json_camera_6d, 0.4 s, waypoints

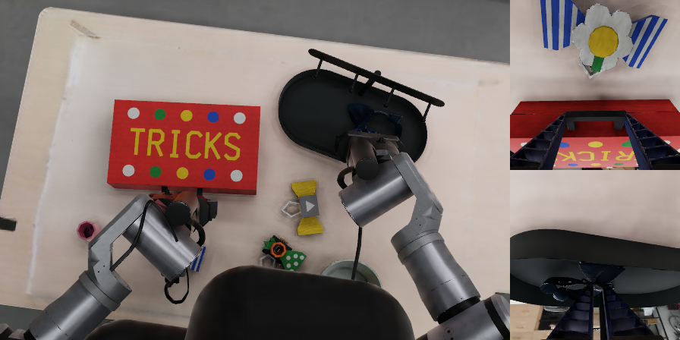R 209 -72 1230, 5 -29 96, -99 -11 2, 15. L -136 58 1179, 1 -7 100, -100 -4 1, 76. Camera 1222, 0 -18 -98
{"right": {"position": [0.209, -0.072, 1.230], "rotation": [-0.096, 0.952, 0.291, -0.994, -0.107, 0.021], "gripper": 0.015}, "left": {"position": [-0.136, 0.058, 1.179], "rotation": [-0.037, 0.997, 0.075, -0.999, -0.038, 0.008], "gripper": 0.076}}

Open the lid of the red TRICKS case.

{"right": {"position": [0.209, -0.071, 1.231], "rotation": [-0.095, 0.953, 0.288, -0.994, -0.106, 0.021], "gripper": 0.034}, "left": {"position": [-0.136, 0.058, 1.180], "rotation": [-0.037, 0.997, 0.074, -0.999, -0.037, 0.008], "gripper": 0.070}}
